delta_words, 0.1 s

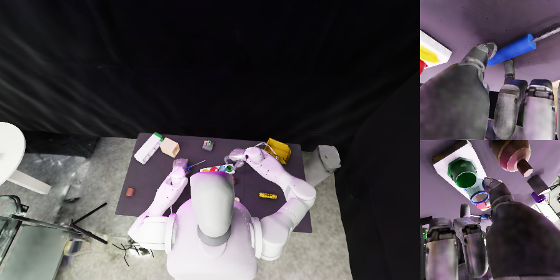R 117 1278 544, -23 96 -16, 59 1 -81, 42, tips -48 -70 200, -46 -122 200, -25 -78 97, -4 -80 91, 14 -84 82. L -166 1346 557, 15 98 13, -38 -7 92, 25, tips -42 85 192, -42 120 193, -22 83 95, -3 85 90, 15 90 78. Camera 1357, -1 87 50, 100 1 0

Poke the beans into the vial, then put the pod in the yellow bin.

R right 0 tipaway 0 open 3t500500500i500500500r500500500l500500500 L away 1 tipaway 0 close 25t503505498i502494498
